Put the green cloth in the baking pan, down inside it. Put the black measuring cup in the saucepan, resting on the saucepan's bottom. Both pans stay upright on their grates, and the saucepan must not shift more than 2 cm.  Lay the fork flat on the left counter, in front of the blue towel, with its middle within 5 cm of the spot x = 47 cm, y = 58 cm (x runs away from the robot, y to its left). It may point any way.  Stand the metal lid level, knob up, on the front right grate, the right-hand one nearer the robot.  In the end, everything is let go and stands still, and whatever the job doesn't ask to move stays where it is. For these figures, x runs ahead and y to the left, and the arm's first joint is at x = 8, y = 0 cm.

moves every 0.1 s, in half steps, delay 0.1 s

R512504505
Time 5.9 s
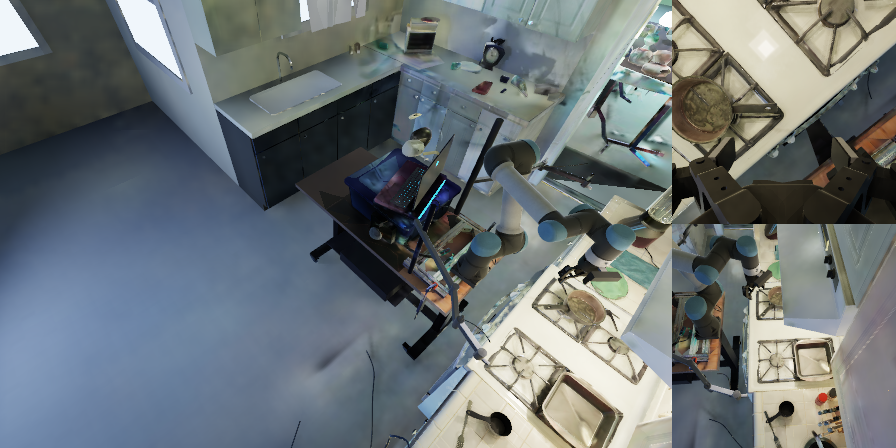C550 R731779407502600498400502502085

R521510511
R553522525
R574534536502502500500
R603548550
R613554556502504502500
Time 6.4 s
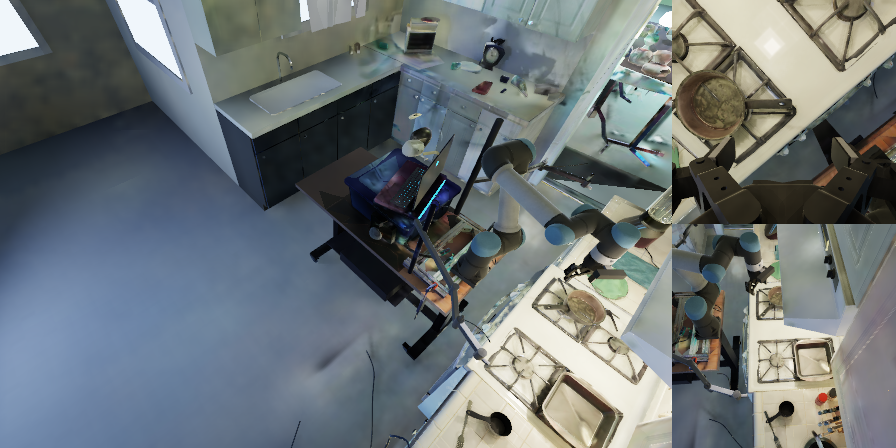C550 R741782411502600498400502503085

R623558563
R623560563502504502500
R623558561
R623556559502504502500
R623554559502504502500
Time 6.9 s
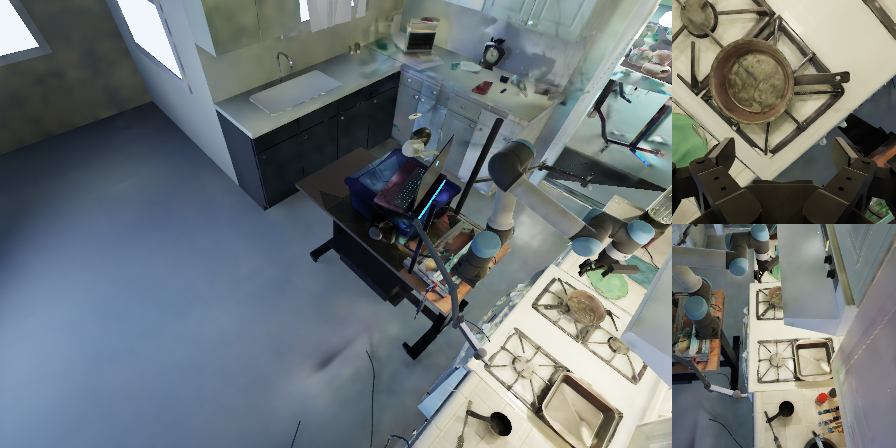C550 R770794424501600499400501505085

R623556561
R623556561500504500500
R625556561
R623556559502504502500
R621560559
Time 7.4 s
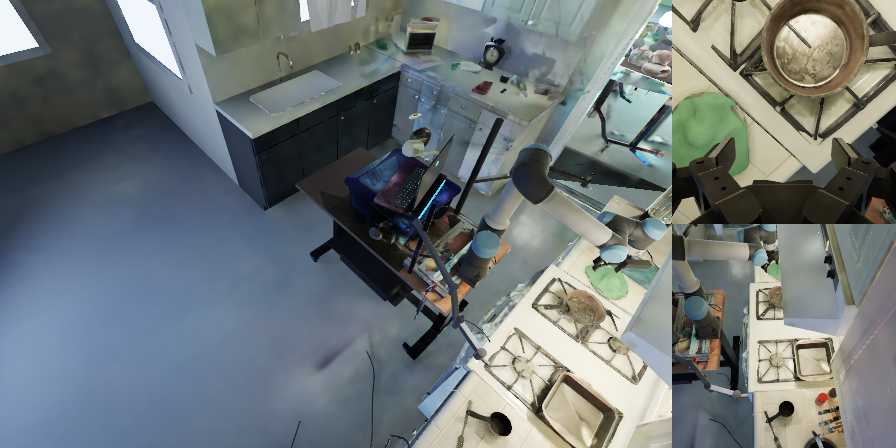C550 R798806437501600499400501508085

R619566557502504502500
R619570557
R609574552500504500500
R599576549
R582576543500504502500
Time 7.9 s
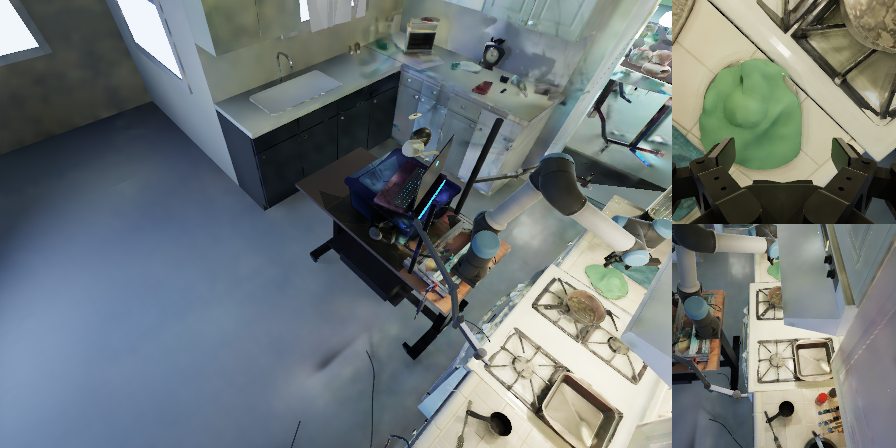C550 R825821450501600500401501510085

R570574536
R545558524502504502500
R527544515
R510522507
R504514504
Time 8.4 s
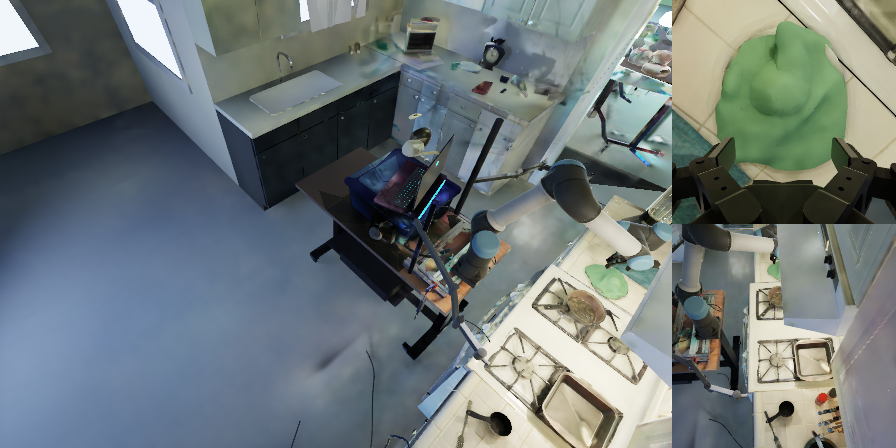C550 R838833456500600500401500512085

R498506502
R498506502
R498506502
R498506502
R498504502
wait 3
R498512504500496500500
R496522506500492500500
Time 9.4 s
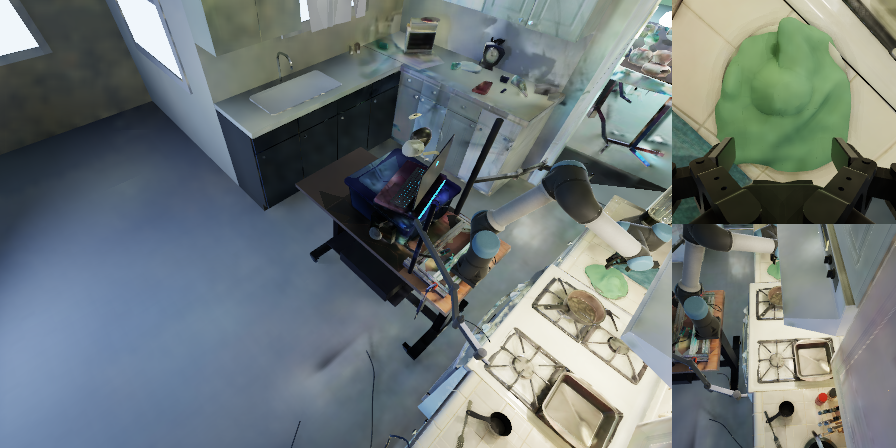C550 R838834456500600500401500512085

R496536506500488500500
R496542506500486502500
R496544504500490502500
R498542504
R498536500
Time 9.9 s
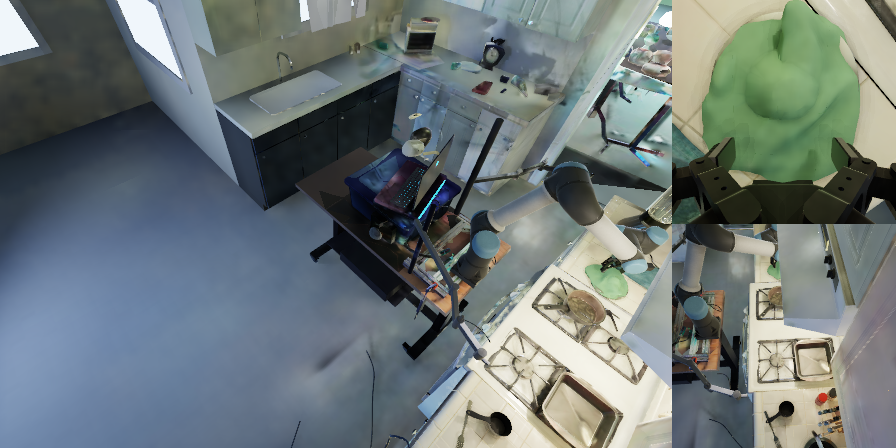C550 R837842457500600500400499505085

R498530500
R498518500
R498508500
R498502500500500500460
R498502500500500500460
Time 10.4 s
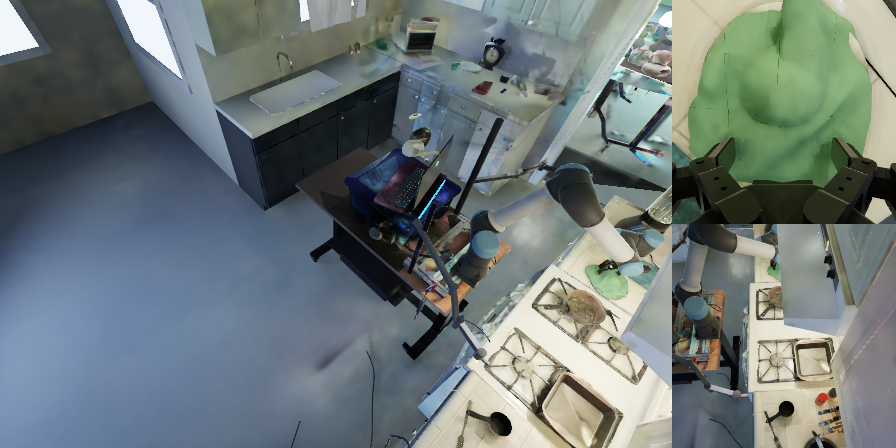C550 R837847457499600500400499505084

R498502500500500500460
R498502500500500500460
R498502500500500500460
R498502500500500500460
R498502500500500500473
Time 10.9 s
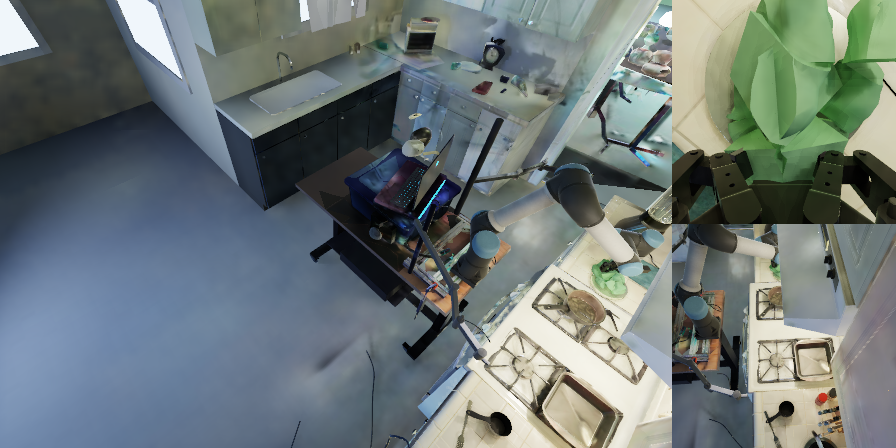C550 R837847457500600500400500505020

R500500500500500500486
R500500498500500500494
R500498498500500500495
R502498498500500500495
R502498500500498500495
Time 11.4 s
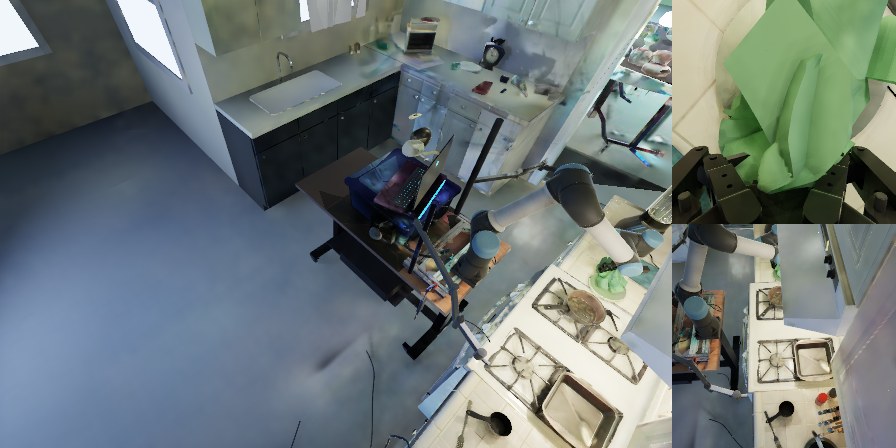C550 R837847457499600500400499505005

hold
hold
hold
hold
R500488500
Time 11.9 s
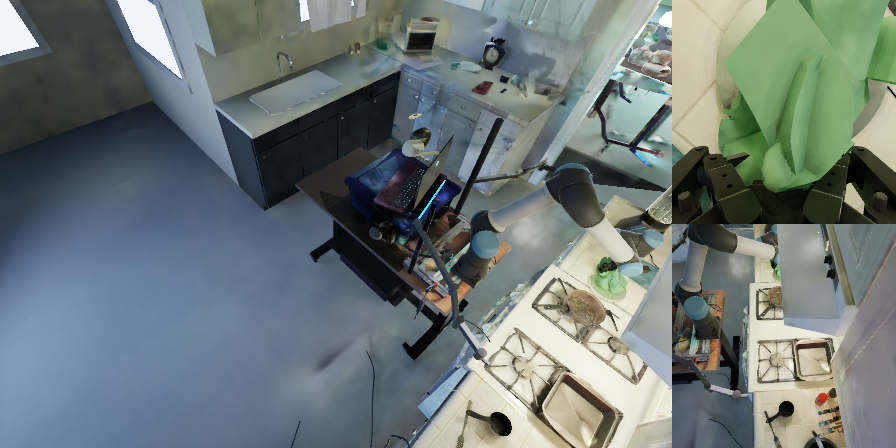C550 R837847457499600500400499504005

R500478500
R500452500
R502432498
R502412498
R504406498
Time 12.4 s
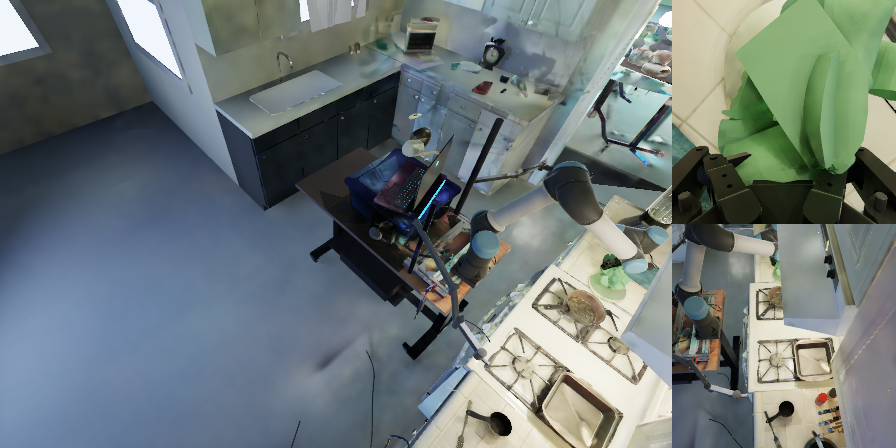C550 R837839457499600500400499504005

R502404500
R502408500
R502430500
R502450500
R502474500
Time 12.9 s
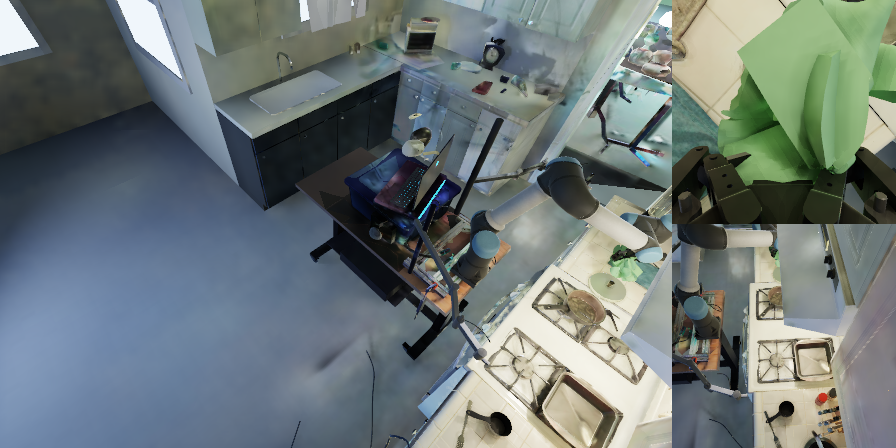C550 R837821457499600500400499504004

R502484500
R502492500
R500494500
R500494500
hold
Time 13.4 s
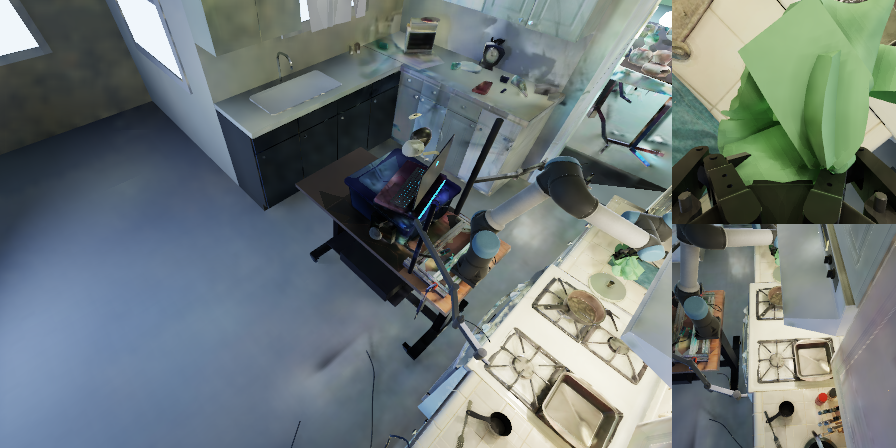C550 R837819457499600500400499504004

hold
hold
R493498488500500498496
R485498477500500496496
R465494444499500490496
R450492421499500486496
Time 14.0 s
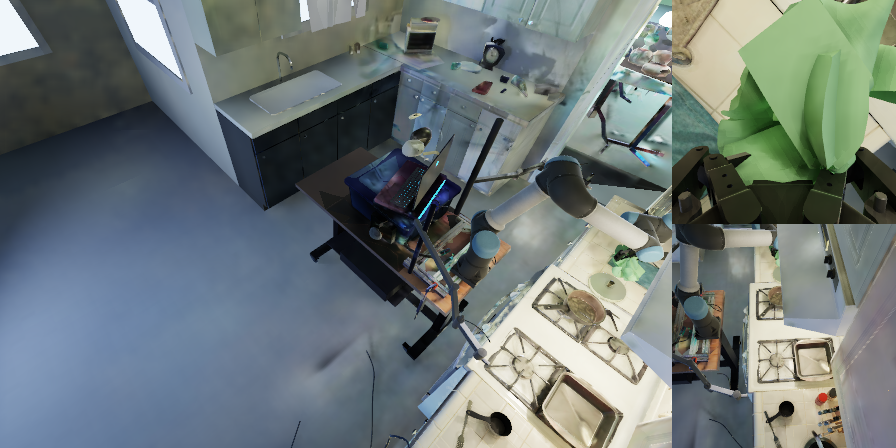C550 R836818454501600500400501504004

R430490392499500482496
R420490381499500480496
R413492375499502480496
R413494375499502480496
R413496377501500480496
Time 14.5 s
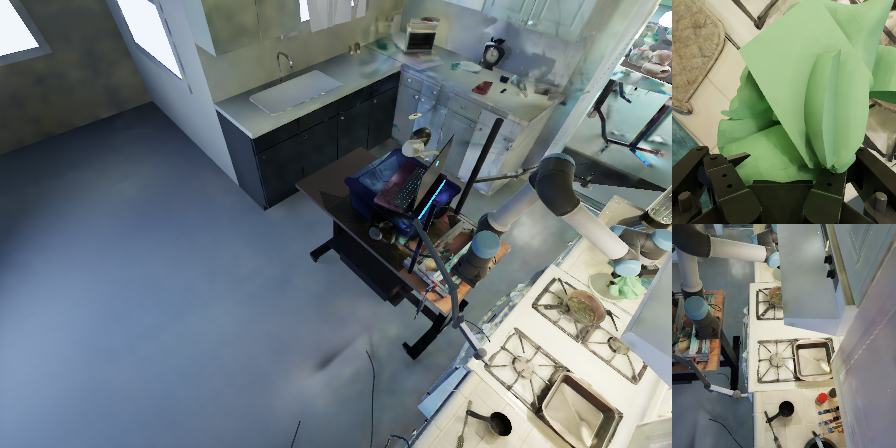C550 R819816429516599499401516504004

R411498377499500478496
R408500379499500478496
R408504381499500478496
R408504381501500480496
R406506381499500480496
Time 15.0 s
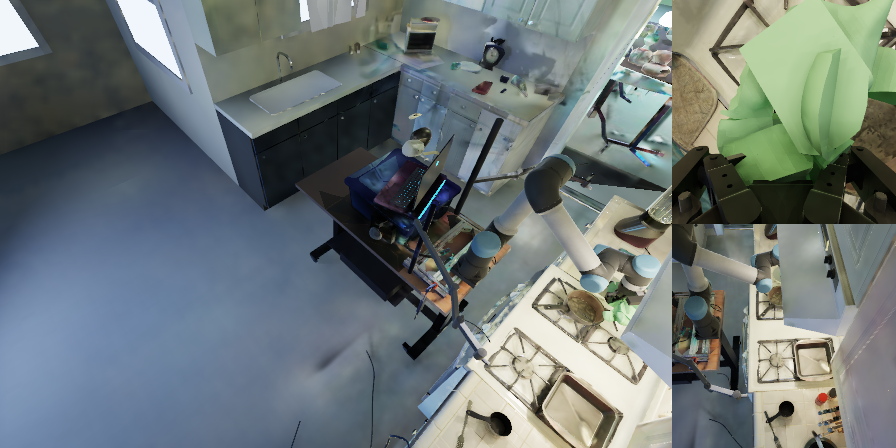C550 R799815401533594498406533504004

R406506381499500480496
R406506383499500478496
R408506383501500478496
R406506383501500480496
R406508381501500480496
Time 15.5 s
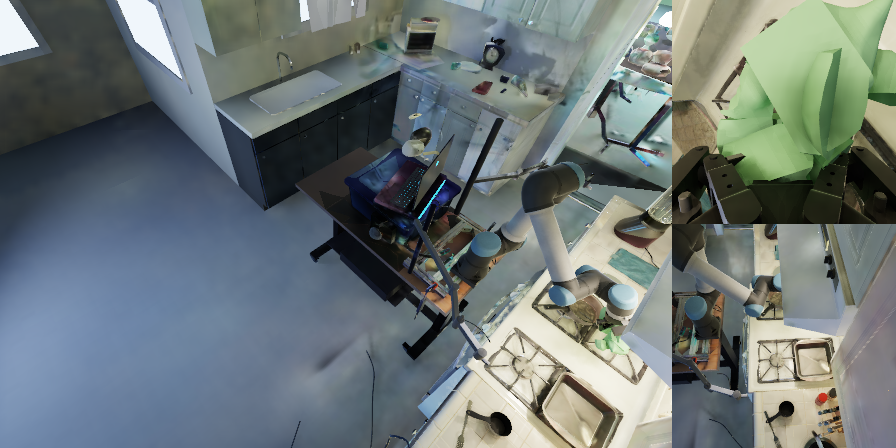C550 R778815374549587498413549504004

R406506381499500480496
R408508379499500478496
R408506381499500478496
R406506379501500478496
R406506379501500480496
